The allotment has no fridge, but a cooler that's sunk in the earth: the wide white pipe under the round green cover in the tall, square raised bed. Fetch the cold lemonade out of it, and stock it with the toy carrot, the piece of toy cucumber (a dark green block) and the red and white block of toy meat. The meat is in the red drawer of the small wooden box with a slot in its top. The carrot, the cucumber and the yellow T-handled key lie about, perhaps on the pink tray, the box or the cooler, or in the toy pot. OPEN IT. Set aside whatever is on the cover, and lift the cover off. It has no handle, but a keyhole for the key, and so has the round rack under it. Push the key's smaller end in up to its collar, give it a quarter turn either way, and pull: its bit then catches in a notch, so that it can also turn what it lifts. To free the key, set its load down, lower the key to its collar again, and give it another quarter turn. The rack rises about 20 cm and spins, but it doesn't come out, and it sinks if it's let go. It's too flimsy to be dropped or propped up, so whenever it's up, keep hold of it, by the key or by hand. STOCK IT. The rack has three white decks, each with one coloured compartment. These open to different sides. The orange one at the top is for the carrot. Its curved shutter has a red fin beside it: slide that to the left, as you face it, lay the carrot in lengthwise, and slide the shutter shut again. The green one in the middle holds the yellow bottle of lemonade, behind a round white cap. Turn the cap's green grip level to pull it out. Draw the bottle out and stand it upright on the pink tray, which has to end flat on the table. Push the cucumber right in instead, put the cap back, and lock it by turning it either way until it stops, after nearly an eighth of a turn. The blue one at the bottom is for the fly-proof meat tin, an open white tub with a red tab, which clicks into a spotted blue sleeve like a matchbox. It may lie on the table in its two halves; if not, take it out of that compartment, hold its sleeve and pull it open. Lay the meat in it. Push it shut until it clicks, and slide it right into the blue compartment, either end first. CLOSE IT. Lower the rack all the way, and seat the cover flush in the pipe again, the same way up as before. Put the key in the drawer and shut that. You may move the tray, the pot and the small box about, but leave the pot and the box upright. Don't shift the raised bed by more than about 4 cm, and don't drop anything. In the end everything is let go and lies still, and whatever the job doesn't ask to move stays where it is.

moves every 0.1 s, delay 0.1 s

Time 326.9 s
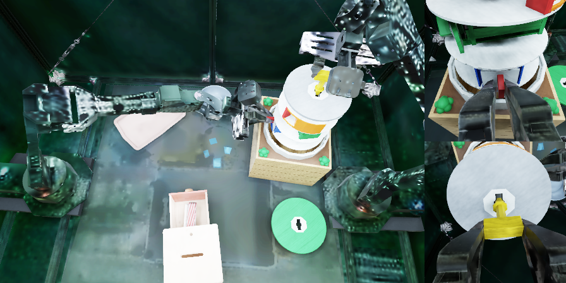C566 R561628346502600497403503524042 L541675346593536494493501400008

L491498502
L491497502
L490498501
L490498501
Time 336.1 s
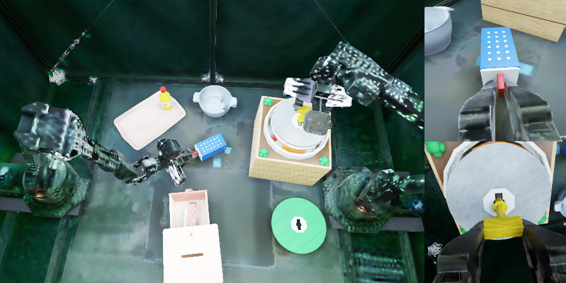C566 R561666346501600497403502524042 L488722340583536543546501411008

R501527501 L504498497
R501522501 L504497497
R501519501 L503499496
R501517501 L503497496
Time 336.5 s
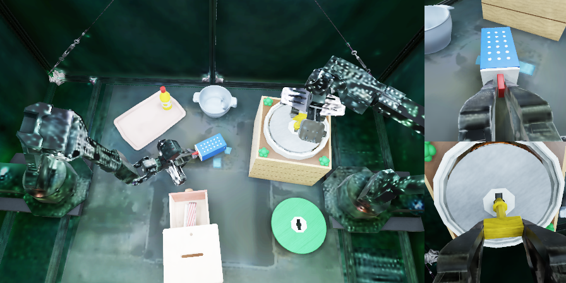C566 R561674346500600498403501524042 L488722340583536543546501411008

R501513501 L502498498
R501510501 L501499498
R500507501
R501505501
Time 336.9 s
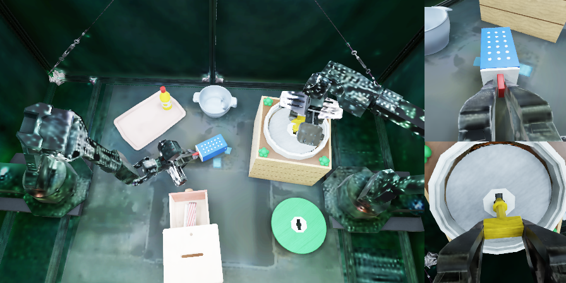C566 R561677346500600498403501524042 L489722339583535543546500411008

R501504501
R500504500
R500504500500499499518
R500504501500499499518
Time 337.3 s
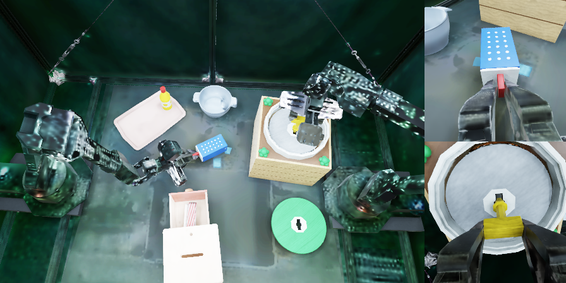C566 R561678346500600498403501524043 L489722339583535543546500411008

R501503501499500499516
R501504499
R500502499
R501502498
